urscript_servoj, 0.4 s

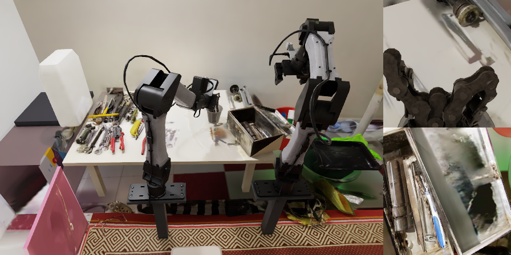R joints -14 78 99 -85 -5 -11, 275 -280 297, 45 -1 -89, -3 -100 0, 94. L joints -29 95 50 20 1 1, 416 -5 137, 78 -45 -44, -51 -86 0, 22. Camera -541 120 730, 78 -2 -62, -3 -100 0
servoj([-0.2444, 1.3603, 1.7284, -1.4795, -0.0903, -0.1983]) # right
rq_move(0) # right
servoj([-0.5082, 1.6604, 0.8699, 0.3439, 0.0104, 0.0141]) # left
rq_move(196) # left

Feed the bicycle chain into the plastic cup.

servoj([-0.5108, 1.6903, 0.9006, 0.2863, 0.0072, 0.0139]) # left
rq_move(255) # left
